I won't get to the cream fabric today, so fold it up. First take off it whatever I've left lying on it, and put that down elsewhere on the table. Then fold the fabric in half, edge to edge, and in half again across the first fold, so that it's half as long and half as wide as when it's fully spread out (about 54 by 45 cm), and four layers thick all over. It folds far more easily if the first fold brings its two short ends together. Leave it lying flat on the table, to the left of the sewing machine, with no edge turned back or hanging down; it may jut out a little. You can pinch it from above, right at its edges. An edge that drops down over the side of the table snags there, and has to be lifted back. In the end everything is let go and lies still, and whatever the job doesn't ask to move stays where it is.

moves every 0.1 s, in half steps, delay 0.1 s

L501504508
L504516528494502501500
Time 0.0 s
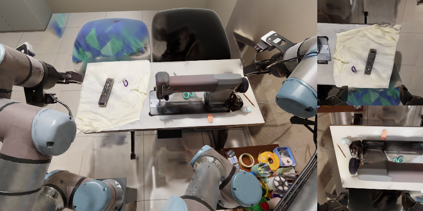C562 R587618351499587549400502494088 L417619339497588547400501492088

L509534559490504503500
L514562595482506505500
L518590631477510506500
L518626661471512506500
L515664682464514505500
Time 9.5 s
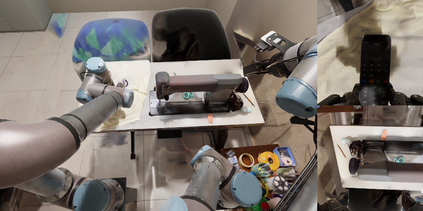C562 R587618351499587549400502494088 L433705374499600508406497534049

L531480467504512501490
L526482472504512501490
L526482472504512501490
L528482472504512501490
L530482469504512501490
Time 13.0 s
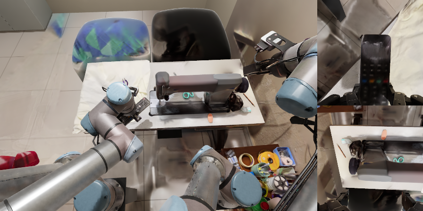C562 R587618351499587549400502494088 L465689341499598522430483569049

L536498482503512504490
L540502486503514504490
L545504487503514504490
L547504487503516504490
L549506487503516504490
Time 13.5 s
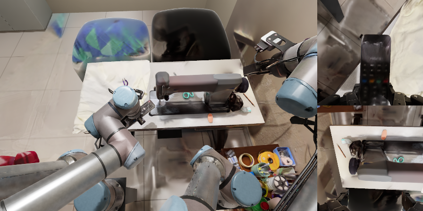C562 R587618351499587549400502494088 L471688338499597523435481574049

L549506489503516504490
L543506490501514504490
L542510494501514504490
L542512498501514504490
L545514503500514502490
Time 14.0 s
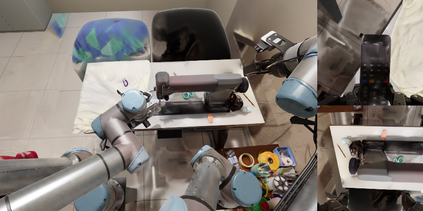C562 R587618351499587549400502494088 L477690337499597524441480578049

L545516505500514502490
L546518507500514502490
L546518507501514504490
L548518509501514504490
L546518509501514504490
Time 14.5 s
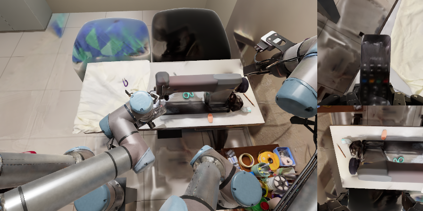C562 R587618351499587549400502494088 L484693337499597524448479583049

L546518509501514504490
L546518509500514502490
L546518509500514502490
L546518509500514502490
L548520509500514502490
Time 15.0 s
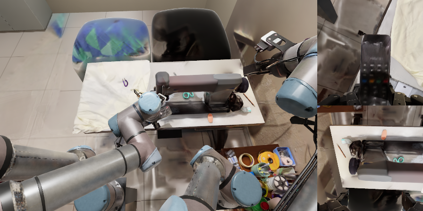C562 R587618351499587549400502494088 L490696338499597524454478586049

L548520509501514504490
L548520509501514504490
L546520509501514504490
L536514509500512502490
L536514509500512502490
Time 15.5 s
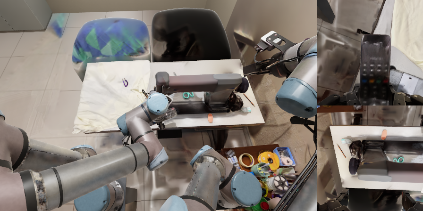C562 R587618351499587549400502494088 L497699339499597524461477589049

L538514508500512502490
L540516508500512502490
L544518508500514502490
L546520509500514502490
L546520509500514502490
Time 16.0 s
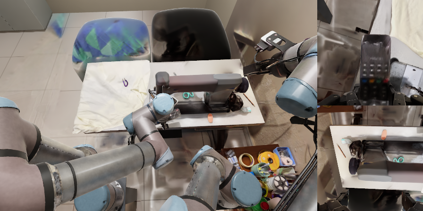C562 R587618351499587549400502494088 L502702341499597524467477591049

L546520509501514504490
L546520509501514504490
L546520509501514504490
L546520509501514504490
L546520509500514502490
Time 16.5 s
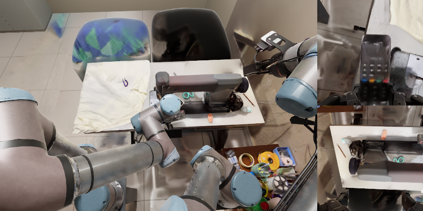C562 R587618351499587549400502494088 L509705342499597524474477594049

L548520509500514502490
L548520511500514502490
L548520509500514502490
L548520509501514504490
L546520509501514504490
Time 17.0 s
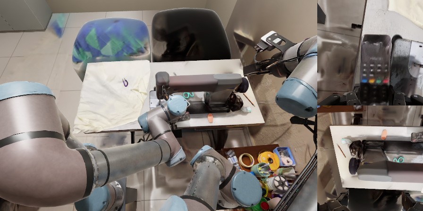C562 R587618351499587549400502494088 L514708343499597524480476595049

L544524508496514503490
L540528508490512501490
L537532507486512500490
L535534507482510501490
L533534505482510501490
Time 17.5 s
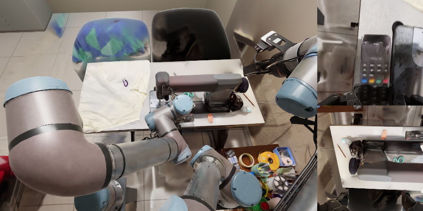C562 R587618351499587549400502494088 L521713344499598521488479597049

L525536502474506500490
L516540502467504499490
L510542499463502497490
L506532499471502498517
L504520499480500499517
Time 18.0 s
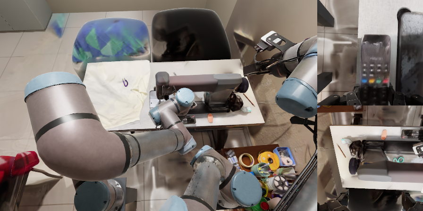C562 R587618351499587549400502494088 L524718344500600507491493599049

L502510500490500500517
L502504502494500499517
L502502502498500498517
hold
hold
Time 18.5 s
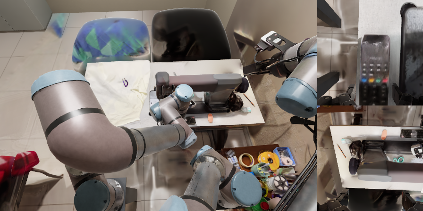C562 R587618351499587549400502494088 L525721344500600500491500600066

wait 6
L498470498
L498440498502500502500
L495420497516500502500
L495410497533500503500
L477408493543500502500
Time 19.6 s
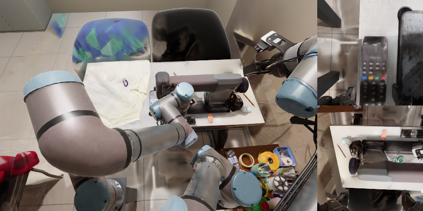C562 R587618351499587549400502494088 L525715344501600502491498600066

L456410488547500503500
L421406484537500503500
L392404480526500500500
L369402475514500500506
L354402473508500501506
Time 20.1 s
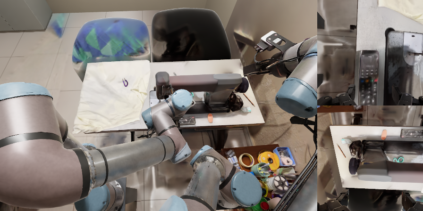C562 R587618351499587549400502494088 L519703343499598521492479597066

L346402473504500501509
L381426477502500502509
L379426478500500500506
L375424478500500500505
L365416476
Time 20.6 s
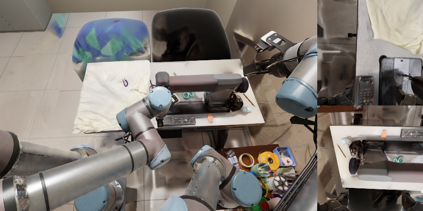C562 R587618351499587549400502494088 L497688339499597525492475597074

L354410473
L348406472
L365416474498500500505
L381428475
L418448482
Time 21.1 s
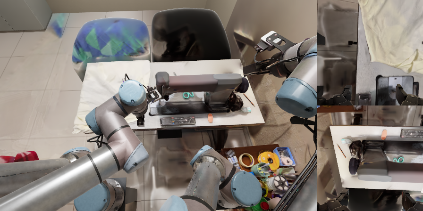C562 R587618351499587549400502494088 L476674336499597525492475597077

L448466490
L471482494
L485490496
L493494497
L498496498
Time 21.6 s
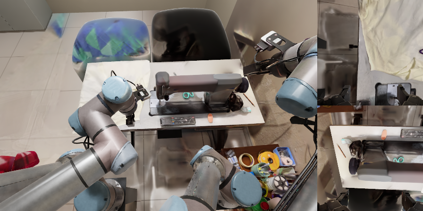C562 R587618351499587549400502494088 L468669334499597524492476597081

hold
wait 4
L501502504500496500500
L504498516500488498500
L509496535497472496500
L513494559495456493500
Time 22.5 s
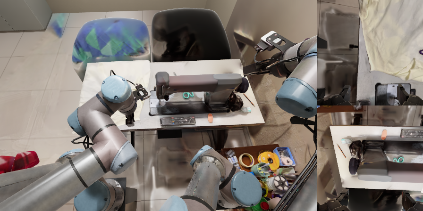C562 R587618351499587549400502494088 L468669335499597524490476597081

L515496587492436489500
L515502615490420487500
L511514642490404485500
L505528667487390484500
L492548689487380484500
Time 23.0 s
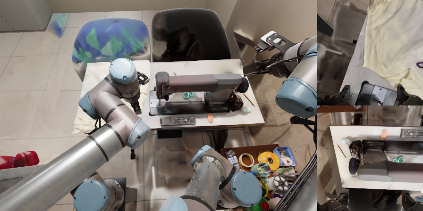C562 R587618351499587549400502494088 L470668348497598519457481588081

L477568708487372482500
L458592719487368484500
L437614724487366484500
L445596670490398487500
L430608664490400489500
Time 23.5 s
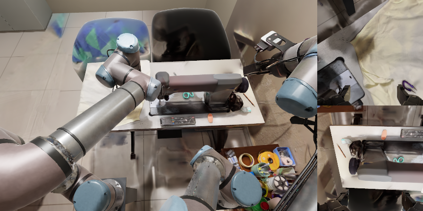C562 R587618351499587549400502494088 L467678378496599510411492544081

L418618656490404489500
L404632654491402491500
L395640647491404491500
L396636629491412491500
L406620603491426493500
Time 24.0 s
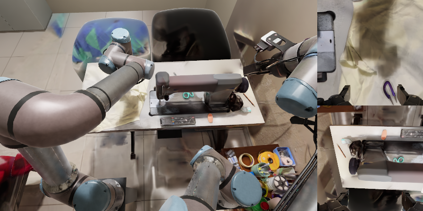C562 R587618351499587549400502494088 L455696402498600504400498495081

L428592574493444495500
L452562546495464497500
L472536527498480498500
L486520512498490500500
L493510505
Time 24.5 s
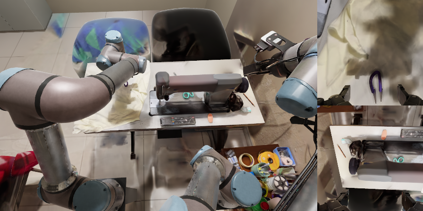C562 R587618351499587549400502494088 L445708413500600500405500469081

L496506503
L498504500
L498504500
hold
hold
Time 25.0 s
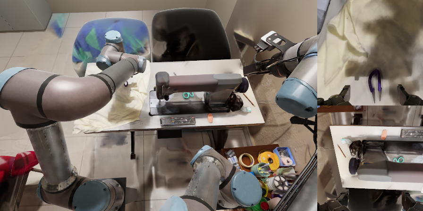C562 R587618351499587549400502494088 L444709414500600500406500467081

hold
hold
hold
L500508500502498500466
L498516500502496500466
L498524498502494500466
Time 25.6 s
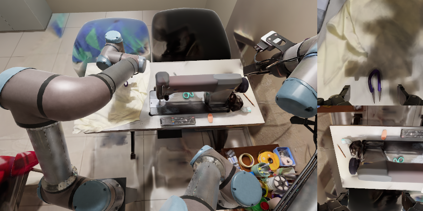C562 R587618351499587549400502494088 L444710414500600500406500467081

L498528498500494500490
L497528496500494500474
L498528498500494500490
L498526498
L498524498
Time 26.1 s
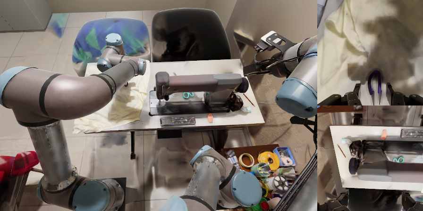C562 R587618351499587549400502494088 L444713414500600500407500464046

L498522498
L498520498
L500518498
L500516498
L500514498
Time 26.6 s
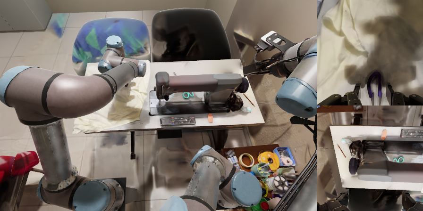C562 R587618351499587549400502494088 L444716414500600500407500463046

L500514498
L500512498
L500512498
L500510498
L500510498
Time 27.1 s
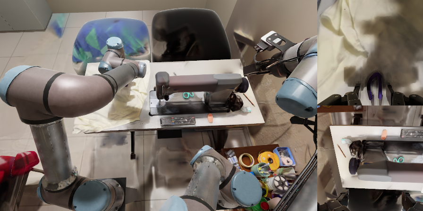C562 R587618351499587549400502494088 L443718414500600500407500463046

L500510498
L500510498
L500510498
L500510500
L500510500
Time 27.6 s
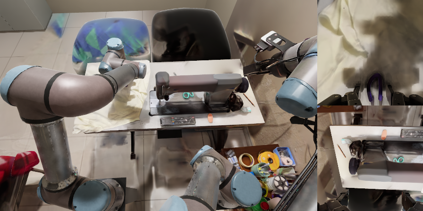C562 R587618351499587549400502494088 L443719414500600500407500463046

L500510500
L500510498
L500508498500500500460
L500506498500500500460
L500504498500500500460
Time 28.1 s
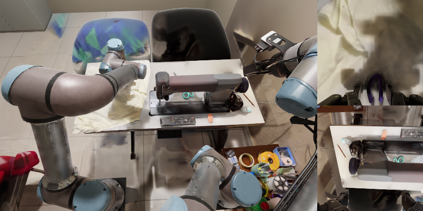C562 R587618351499587549400502494088 L443720414500600500407500463046

hold
L500502498498500500463
L500502498498500500471
L500502498498500500471
L500500500498500500471
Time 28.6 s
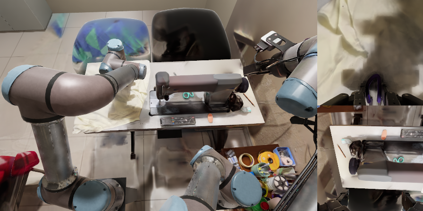C562 R587618351499587549400502494088 L443721414500600500407500463029

hold
hold
hold
hold
hold
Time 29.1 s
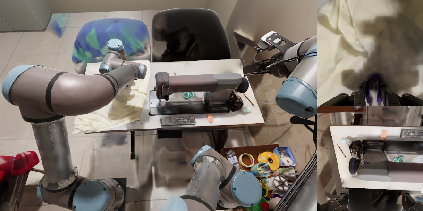C562 R587618351499587549400502494088 L443721413499600500407499463029

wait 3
L511472506
L522442515
L554418534
L581398555
L603394569
L619394577
L605416567
